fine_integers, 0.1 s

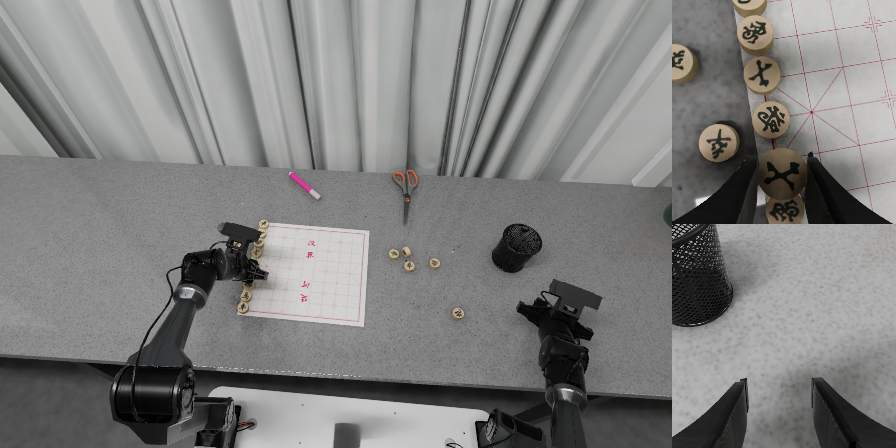R 256 -414 79, 71 -29 -64, -38 -93 1, 36. L 322 281 51, 42 -11 -90, -24 -97 0, 25. Camera -116 43 905, 56 3 -82, 6 -100 0
25649,-41424,7918,26569,-5139,12330,3581,32169,28150,5103,29823,-3692,6887,2484

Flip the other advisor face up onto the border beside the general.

25668,-41411,7860,26598,-5136,12298,3575,32282,28247,5137,29835,-3597,7001,1770
